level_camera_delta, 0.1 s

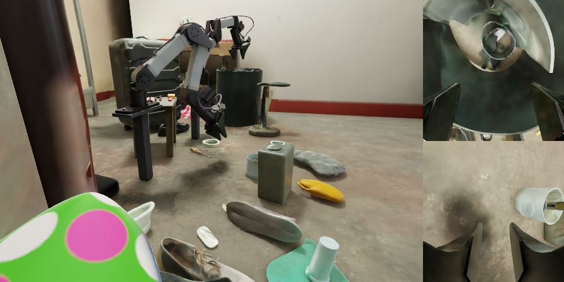R 52 344 1029, 70 69 21, 66 -50 -56, 34. L 203 -11 1807, 38 88 29, 63 -1 -78, 86. Camera 490, 0 34 94, 100 0 0

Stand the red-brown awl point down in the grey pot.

R480494523491470510501 L500500500500500500501
